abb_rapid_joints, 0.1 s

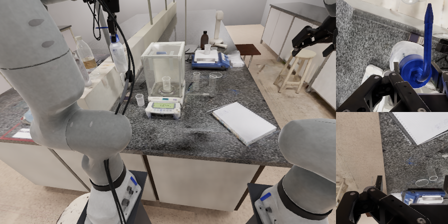R joints -5 -63 -7 -161 -2 127 -6, 353 -357 404, 49 1 -87, 3 100 3, 88. L joints 0 0 9 -98 10 96 81, 543 426 431, -5 17 -98, 96 29 1, 46. Camera -234 18 629, 75 16 -65, 15 -99 -7
T_ROB_R: MoveAbsJ [-4.6,-62.5,-6.9,-160.7,-1.5,126.8,-5.7], vmax, fine, tool0;
T_ROB_R: g_MoveTo 87.6;
T_ROB_L: MoveAbsJ [-0.3,-0.1,8.6,-97.6,10.4,96.2,81.2], vmax, fine, tool0;
T_ROB_L: g_MoveTo 45.9;

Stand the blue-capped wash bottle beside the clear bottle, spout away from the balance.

T_ROB_L: MoveAbsJ [2.7,7.9,11.0,-86.2,9.0,94.1,92.6], vmax, fine, tool0;
T_ROB_L: g_MoveTo 5.5;
